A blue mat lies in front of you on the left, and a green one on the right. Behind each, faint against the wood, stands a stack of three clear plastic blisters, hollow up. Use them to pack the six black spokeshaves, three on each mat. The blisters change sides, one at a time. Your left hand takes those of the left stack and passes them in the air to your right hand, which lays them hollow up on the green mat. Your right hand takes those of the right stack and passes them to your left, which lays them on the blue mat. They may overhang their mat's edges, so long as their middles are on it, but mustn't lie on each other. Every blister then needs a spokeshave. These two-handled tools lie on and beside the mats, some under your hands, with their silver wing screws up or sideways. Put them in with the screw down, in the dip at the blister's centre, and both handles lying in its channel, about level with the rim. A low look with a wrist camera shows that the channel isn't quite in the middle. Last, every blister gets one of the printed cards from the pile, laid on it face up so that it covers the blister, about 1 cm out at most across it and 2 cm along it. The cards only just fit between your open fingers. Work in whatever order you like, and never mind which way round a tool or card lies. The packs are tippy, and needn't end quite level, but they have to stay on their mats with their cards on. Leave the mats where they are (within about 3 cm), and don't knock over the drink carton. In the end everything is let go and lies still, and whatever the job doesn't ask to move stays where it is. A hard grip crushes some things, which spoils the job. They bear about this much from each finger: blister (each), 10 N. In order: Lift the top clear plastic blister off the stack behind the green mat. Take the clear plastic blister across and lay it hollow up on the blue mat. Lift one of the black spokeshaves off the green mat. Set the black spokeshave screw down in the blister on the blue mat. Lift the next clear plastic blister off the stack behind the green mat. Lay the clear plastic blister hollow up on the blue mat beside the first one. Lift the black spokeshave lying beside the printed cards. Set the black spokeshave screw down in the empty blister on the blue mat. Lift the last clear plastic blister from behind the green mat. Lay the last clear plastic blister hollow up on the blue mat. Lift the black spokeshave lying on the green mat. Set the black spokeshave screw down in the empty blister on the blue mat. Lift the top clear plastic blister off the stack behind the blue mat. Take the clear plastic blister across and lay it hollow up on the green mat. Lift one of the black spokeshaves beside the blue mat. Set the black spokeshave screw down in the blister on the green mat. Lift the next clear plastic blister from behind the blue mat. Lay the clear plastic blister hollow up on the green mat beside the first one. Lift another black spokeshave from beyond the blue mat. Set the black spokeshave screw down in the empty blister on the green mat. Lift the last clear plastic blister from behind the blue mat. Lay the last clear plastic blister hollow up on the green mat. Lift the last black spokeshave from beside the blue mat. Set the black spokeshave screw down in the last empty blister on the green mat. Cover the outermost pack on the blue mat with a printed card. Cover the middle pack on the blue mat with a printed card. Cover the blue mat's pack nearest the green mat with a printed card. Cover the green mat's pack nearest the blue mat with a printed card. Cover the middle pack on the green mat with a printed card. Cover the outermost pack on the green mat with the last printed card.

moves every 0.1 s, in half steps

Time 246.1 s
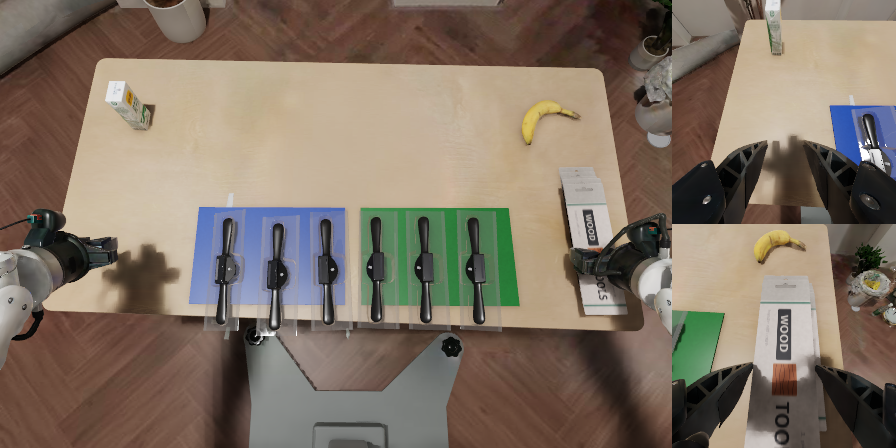C573 R618695299503587549600496501074e622607197 L394680300500586550600500500042e384602193

R408430500502498504490
R410434500
R418450499502500502504
R426462501
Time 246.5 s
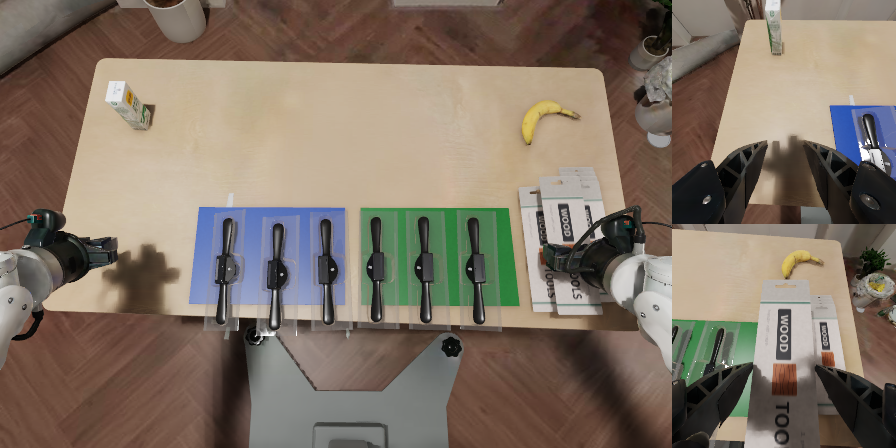C573 R601685298502587549600498500073e622605196 L394680300500586550600500500042e384602193

R454478501
R456488503
R452496501
R438500500
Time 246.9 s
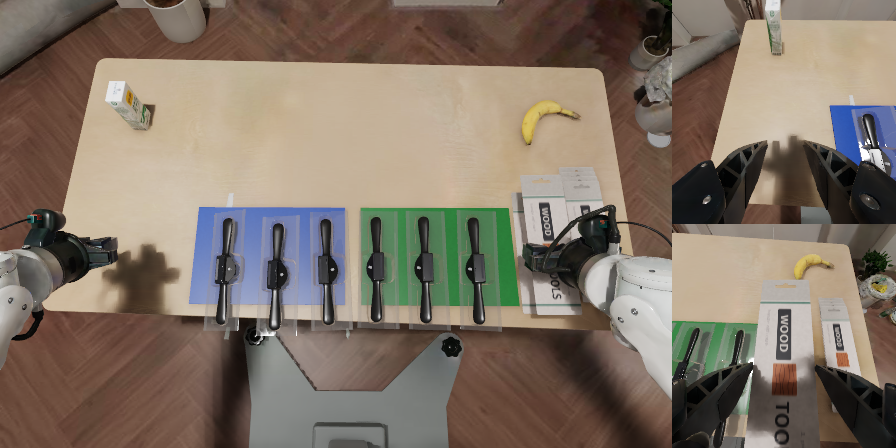C573 R592683297502587550600498500073e622605198 L394680300500586550600500500042e384602193

R438502498e493516516
R438502498e491518519
R436506496
R437506494500498502500
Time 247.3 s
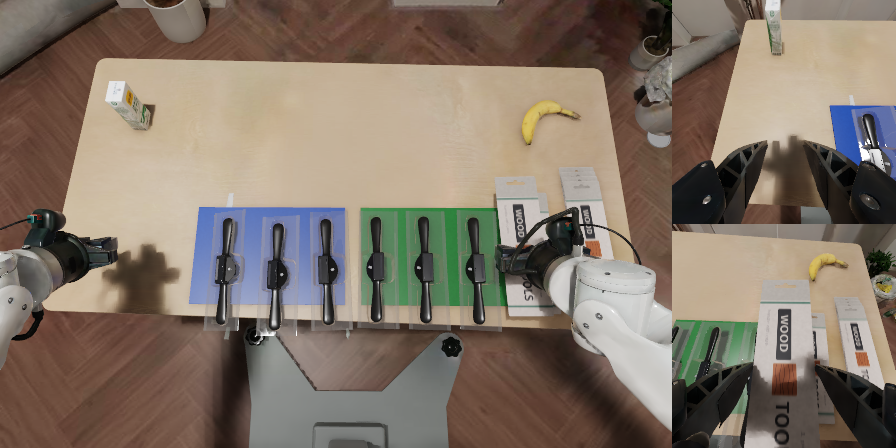C573 R580684297502587550600498500073e620608202 L394680300500586550600500500042e384602193

R438504496
R440504496
R438502498500498502500
R438502498
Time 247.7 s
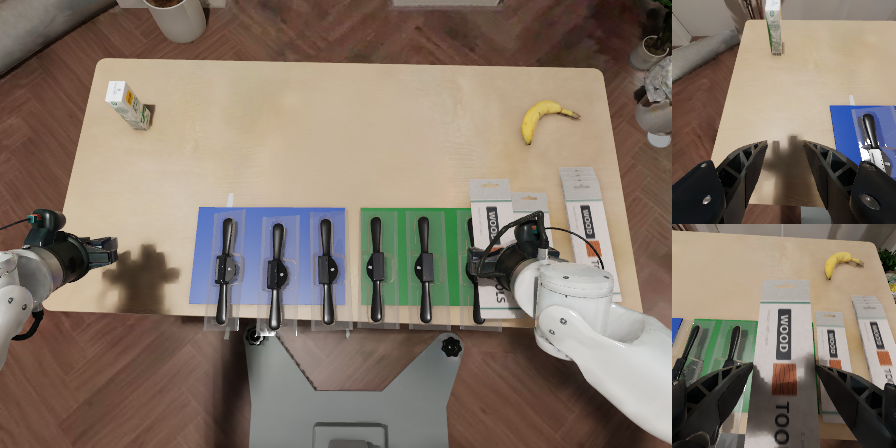C573 R569685296501587550600499500073e617609208 L394680300500586550600500500042e384602193

R438502498
R438504496
R438504496500500502500e480522527
R438502496e478524527
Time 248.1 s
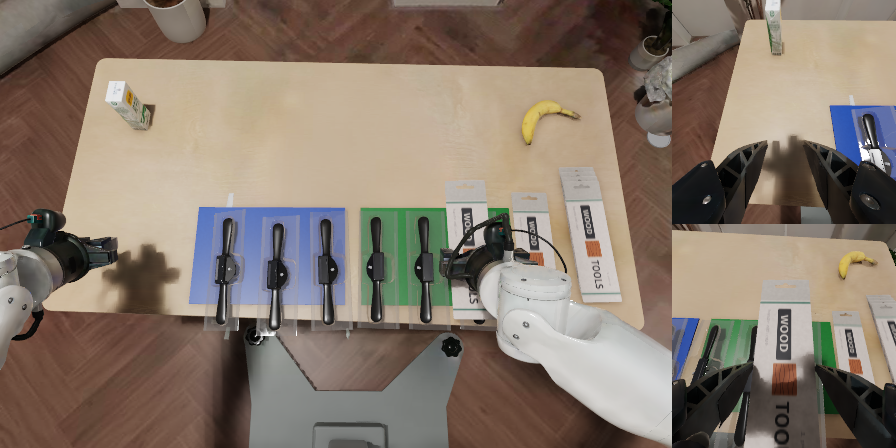C573 R557685296501587550600499500073e613612214 L394680300500586550600500500042e384602193

R435504494
R438504496
R438504496
R438504496500498502500
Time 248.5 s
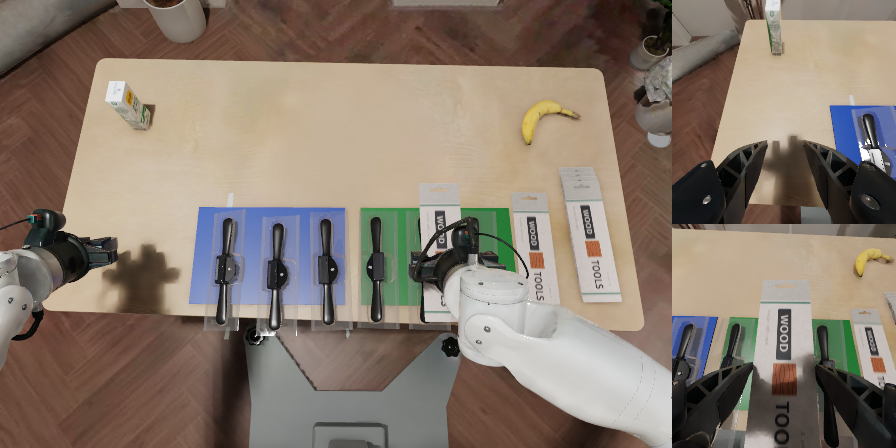C573 R545686295500587550600500500073e608616220 L394680300500586550600500500042e384602193

R440504496
R442504498
R440504498500500502500
R440504498
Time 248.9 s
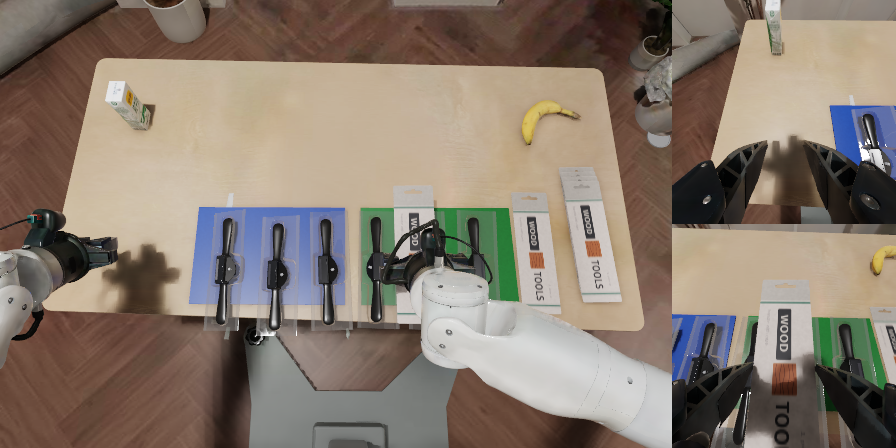C573 R534687294499587550600501500073e601618226 L394680300500586550600500500042e384602193

R442504496
R440504496
R440504496
R440504496500500502500
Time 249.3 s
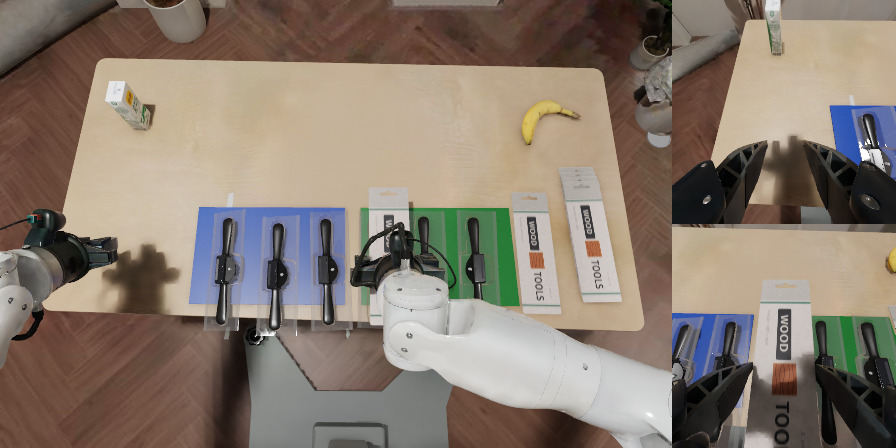C573 R522688293499587550600501500073e593621232 L394680300500586550600500500042e384602193

R442504496
R442506496
R440506498
R440506496
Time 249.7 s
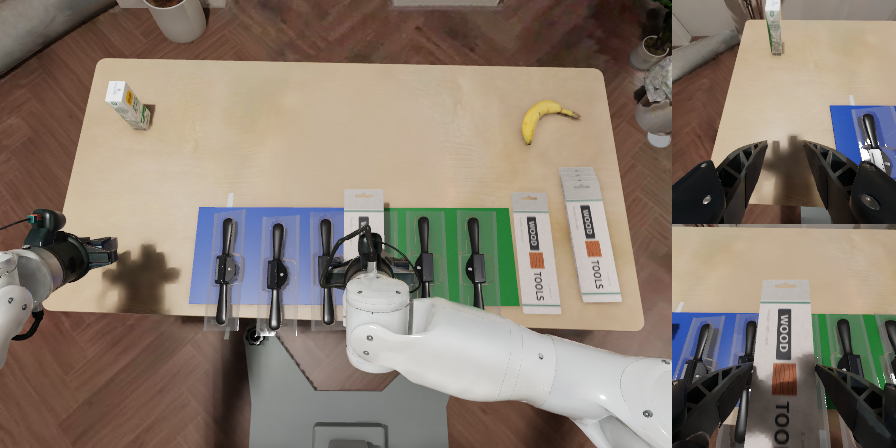C573 R510689293499587550600502500073e584623237 L394680300500586550600500500042e384602193

R442504496500500502500
R442504496e453492523
R442504496e449488523
R442498502
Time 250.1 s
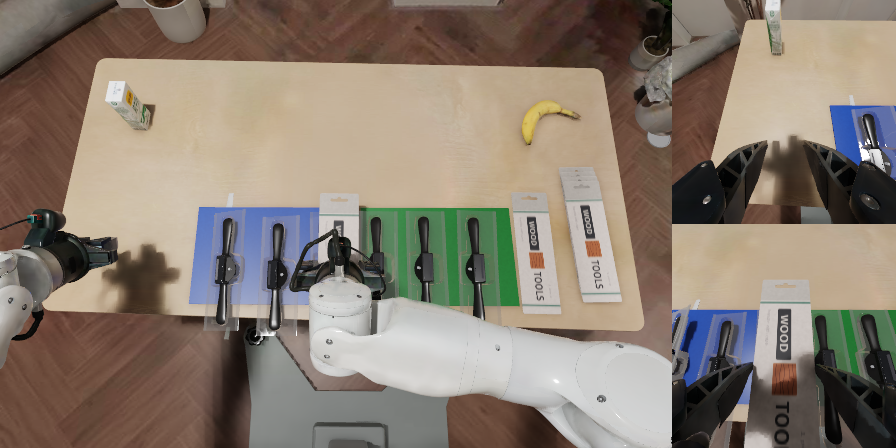C573 R499691292498587550600503499073e574623240 L394680300500586550600500500042e384602193

R442500500
R442502498
R442504496500500502500
R442506496e447486511
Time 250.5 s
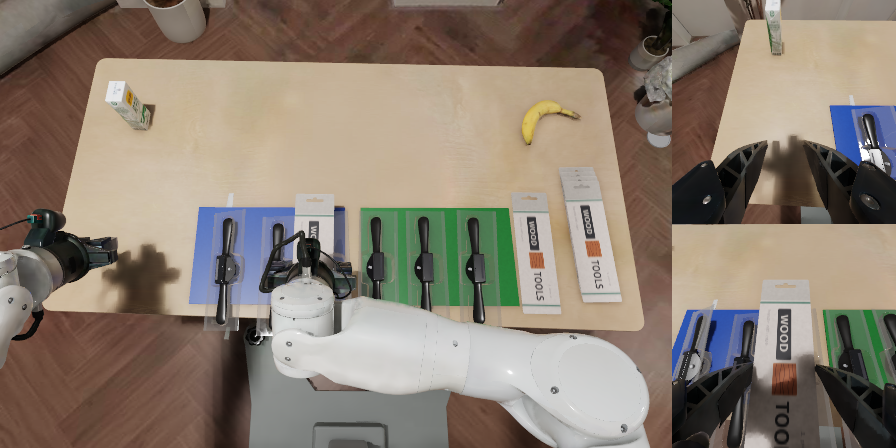C573 R487691291497587550600503499073e564623243 L394680300500586550600500500042e384602193

R442506496e445482512
R446496501
R450498501
R466500500
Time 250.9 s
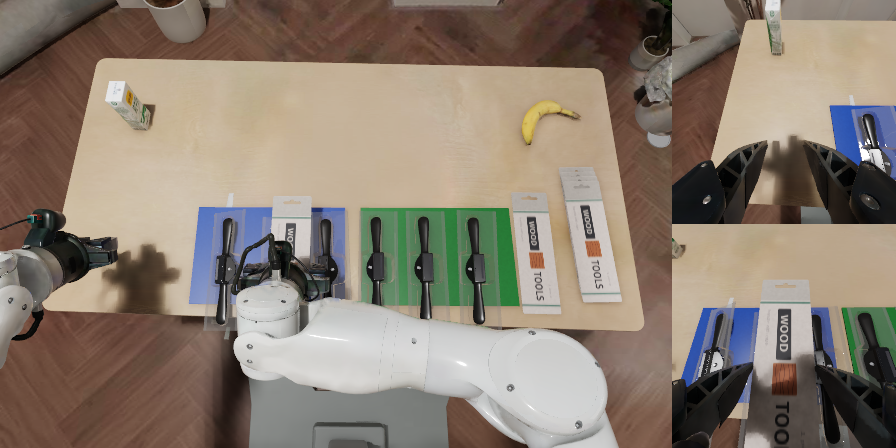C573 R477692291497587550600503500073e554621244 L394680300500586550600500500042e384602193

R472502498
R476502498e474482504
R478502497e476478506
R488494507
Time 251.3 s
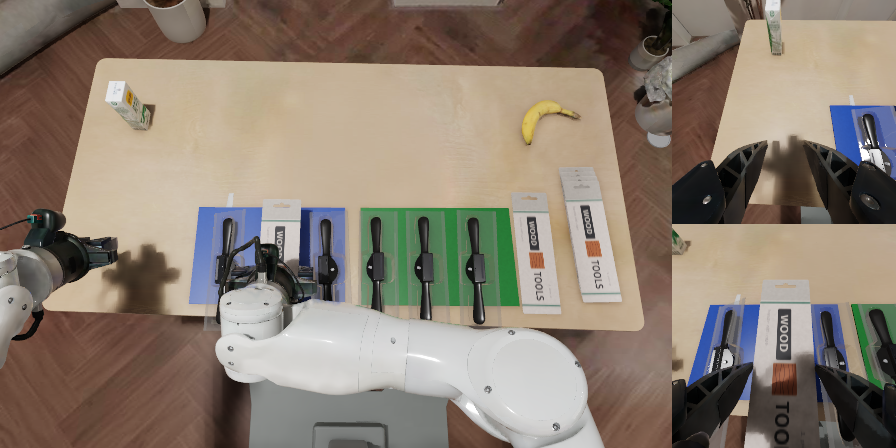C573 R472693290497587549600503499073e549620244 L394680300500586550600500500042e384602193

R490496505502500502500
R488498503
R490498503e486482503
R490500501e486480503
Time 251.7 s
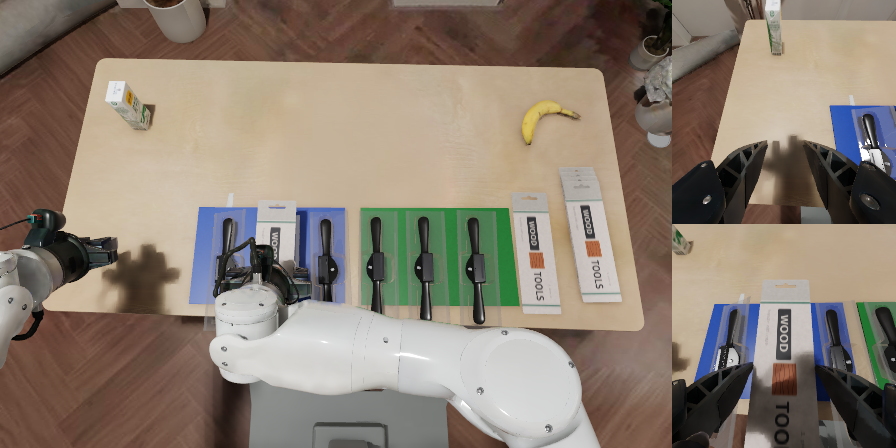C573 R470693289496587549600505499073e547618244 L394680300500586550600500500042e384602193

R492494506
R490496505
R490498503
R494498502
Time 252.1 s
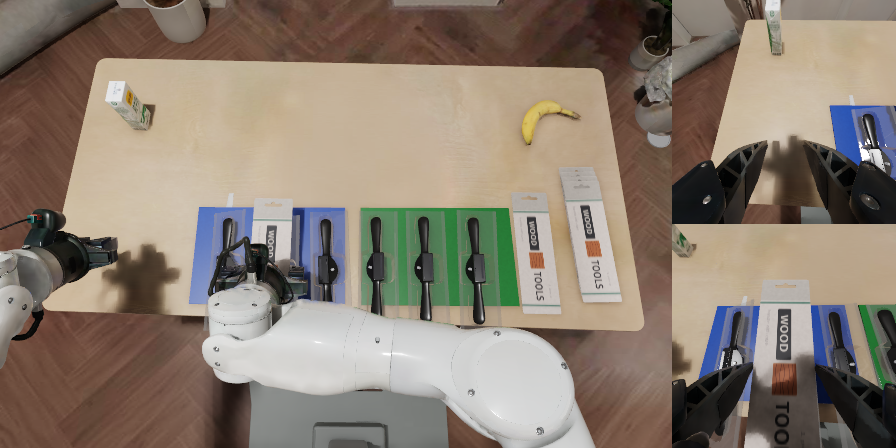C573 R468693290497586550600504499073e545617245 L394680300500586550600500500042e384602193

Re496490502
Re496490502
R502496506
R502496504
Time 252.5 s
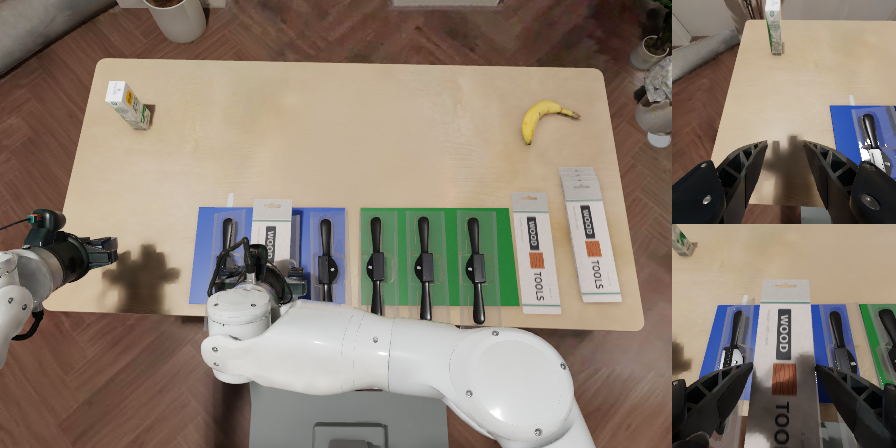C573 R468693290497587550600504500073e544616245 L394680300500586550600500500042e384602193

R500496504
R500498504
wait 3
R496500500
R490502501
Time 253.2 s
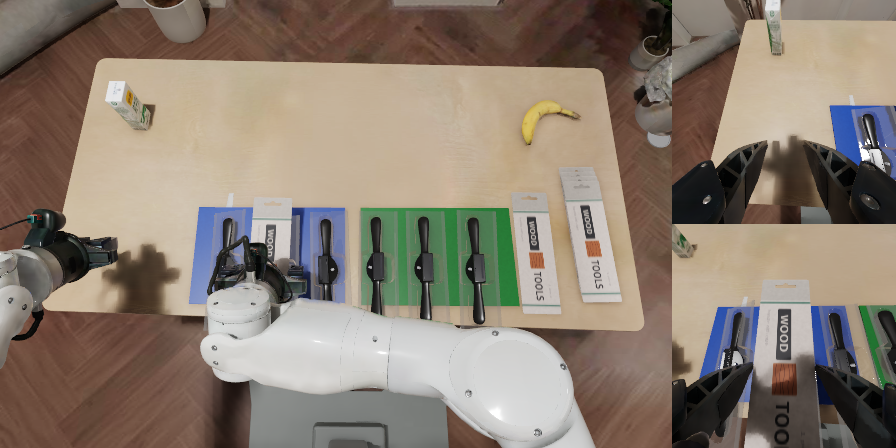C573 R468693290497586550600504499073e543616244 L394680300500586550600500500042e384602193

R476504500
R466508498500498498500
R454512495
R445514493500496496500
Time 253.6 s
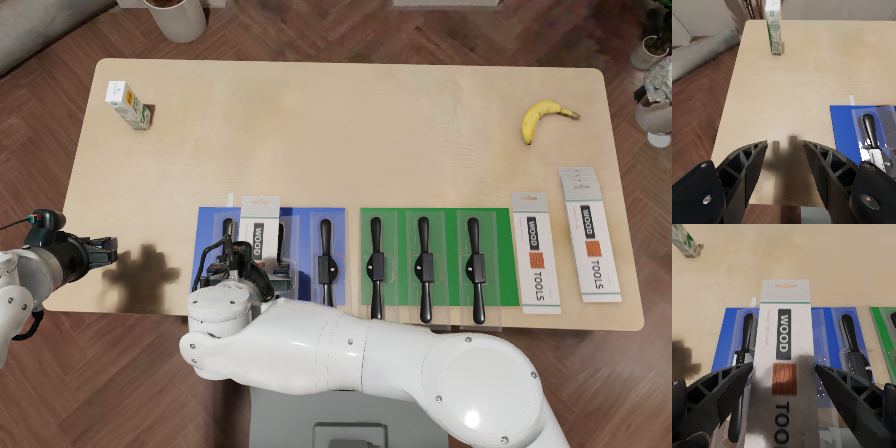C573 R461693291497586551600503500073e536617243 L394680300500586550600500500042e384602193

R443516494
R443514494
R468510494
R474514494498498498500
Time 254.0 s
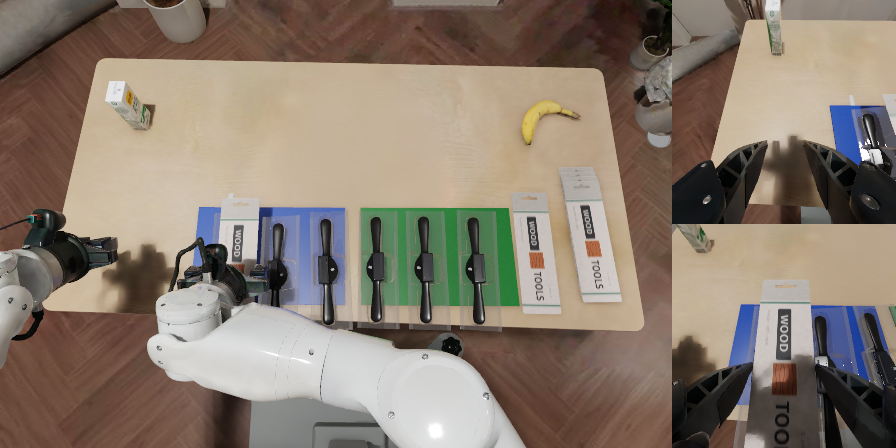C573 R452695291498586551600502501073e526618239 L394680300500586550600500500042e384602193

R474520498
R476516494500498498500
R486520493
R490522497
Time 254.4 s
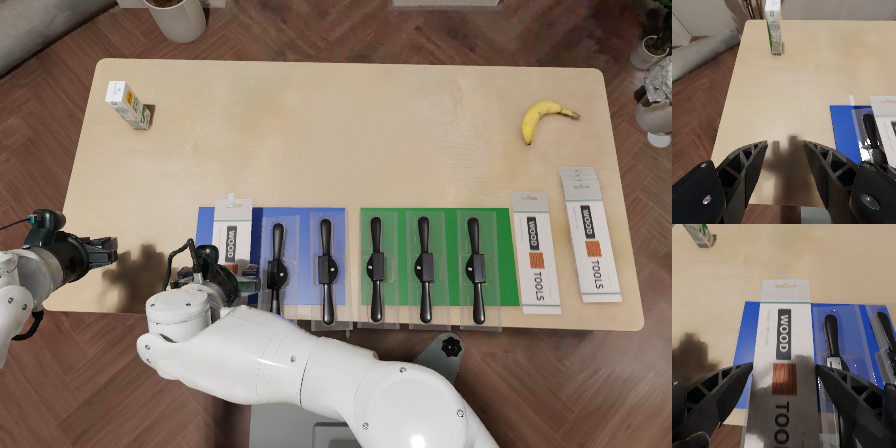C573 R448698291498586551600501502073e520620236 L394680300500586550600500500042e384602193

R494520496
R496516494e497520490
R498516494e499522492
R499520490
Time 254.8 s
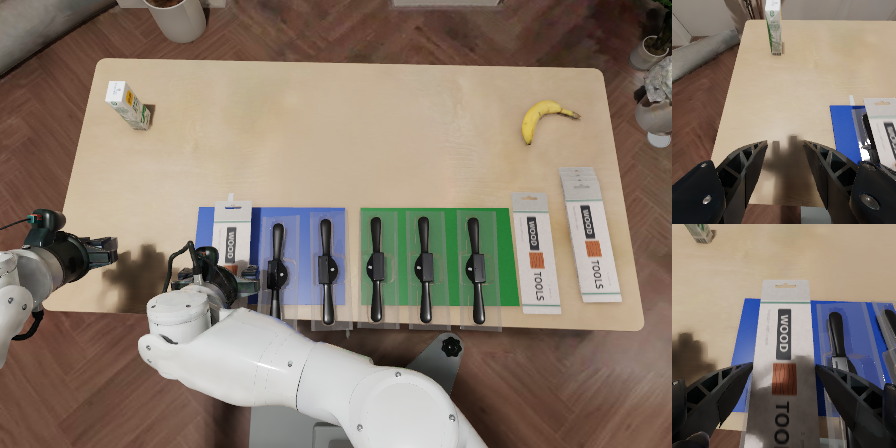C573 R448701291498586551600501502073e519623234 L394680300500586550600500500042e384602193

R500516494
R498514494
R498514494
R500510496
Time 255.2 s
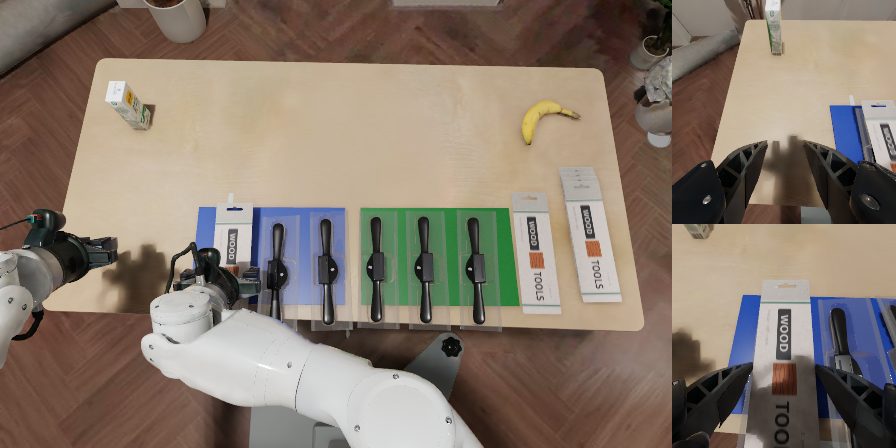C573 R448703291498586551600501501073e519624233 L394680300500586550600500500042e384602193

R500506496
R500504496
R500504496
R500504496
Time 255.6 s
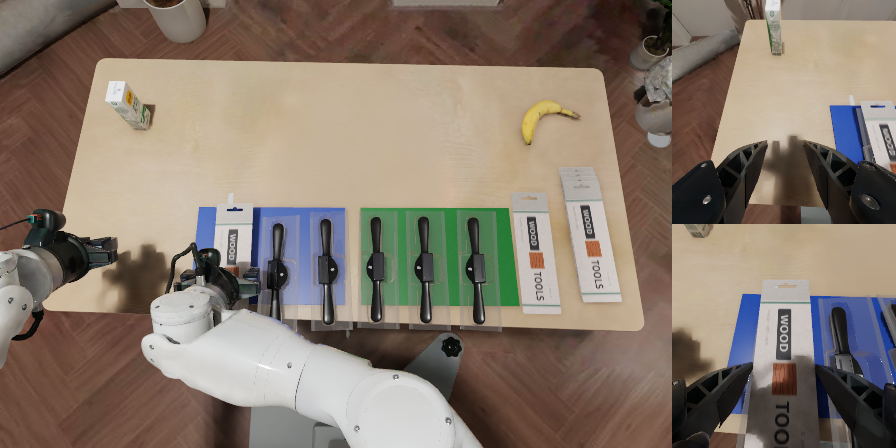C573 R448703291498586551600501502073e519624233 L394680300500586550600500500042e384602193

R500502496
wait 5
R500498502
R498496502500502502500
R498494502500504504500
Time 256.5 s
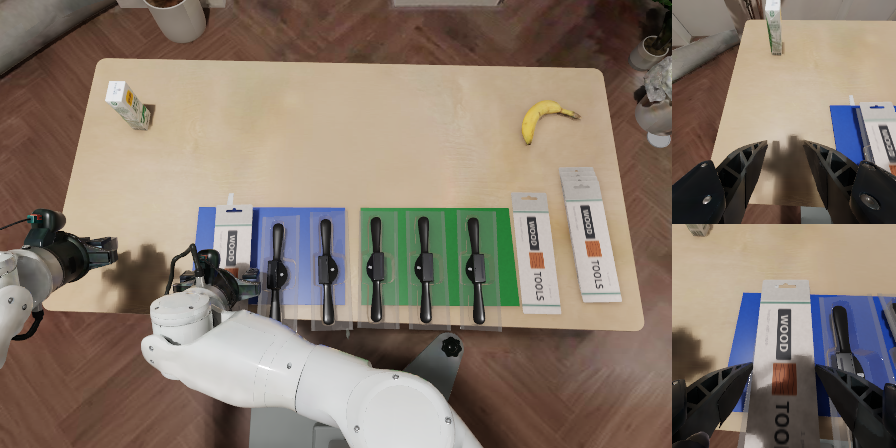C573 R447703290498586551600502501073e519624233 L394680300500586550600500500042e384602193

R496496500500506506500
R496498502500508506500
R496502500498506504500
R496504500498504504500
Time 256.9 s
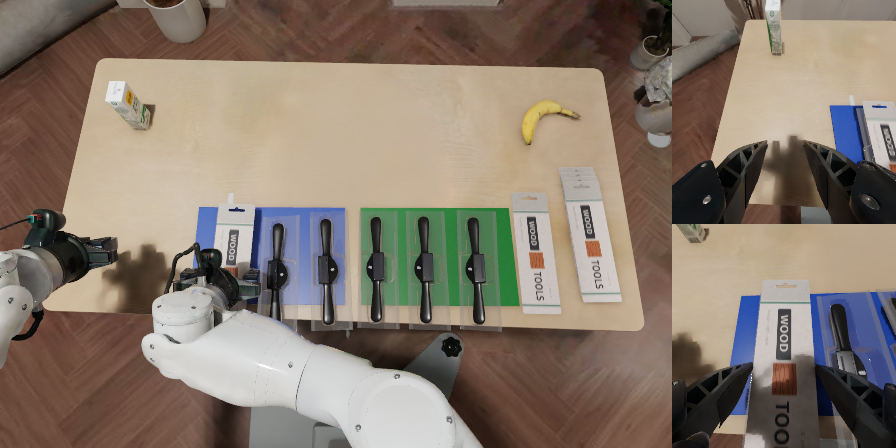C573 R447704291498586551600504497073e519625233 L394680300500586550600500500042e384602193

R494502498e498514494
Re498512494
R500504496
hold
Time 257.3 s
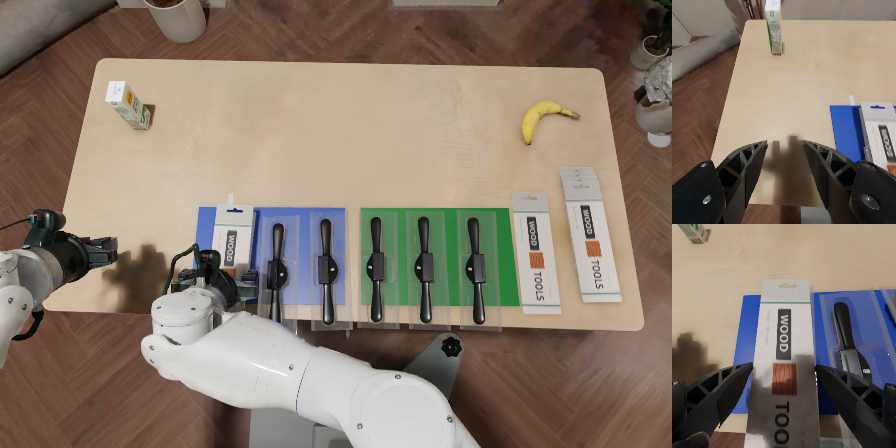C573 R446704290497586550600506497073e519626232 L394680300500586550600500500042e384602193

hold
hold
hold
hold
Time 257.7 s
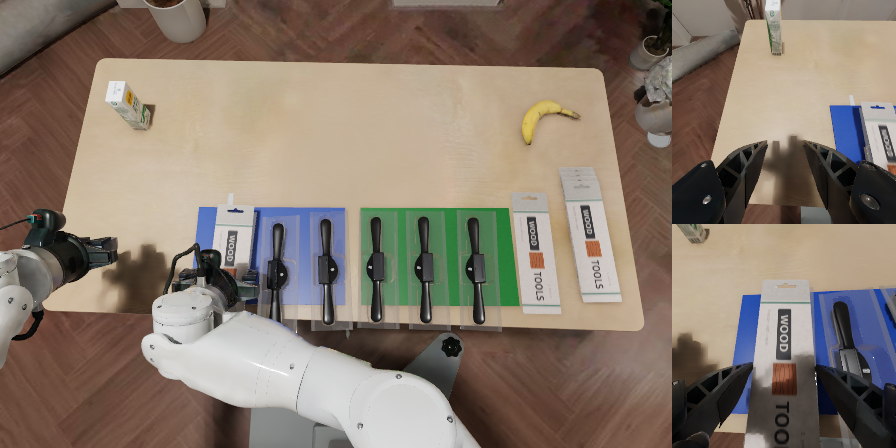C573 R447704290497586550600506497073e519626232 L394680300500586550600500500042e384602193

hold
hold
R500500500500500500514
R500500500500500500506
R500500500500500500505
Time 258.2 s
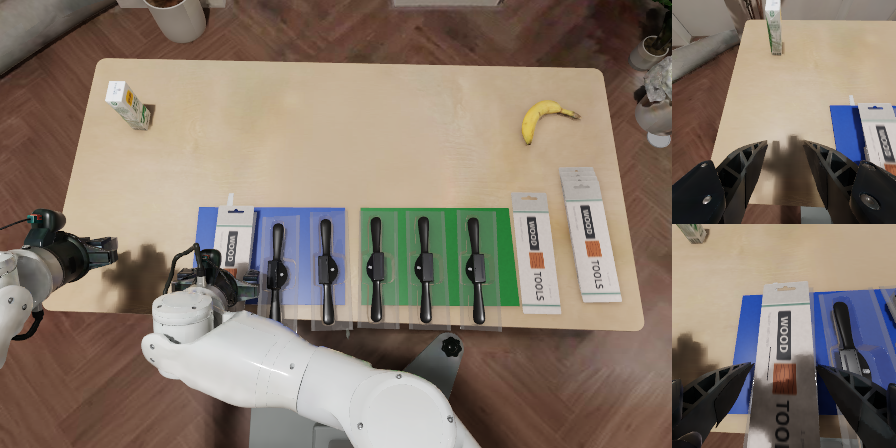C573 R447704291497586550600506497078e519626232 L394680300500586550600500500042e384602193

hold
hold
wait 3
R500492500
R500486500
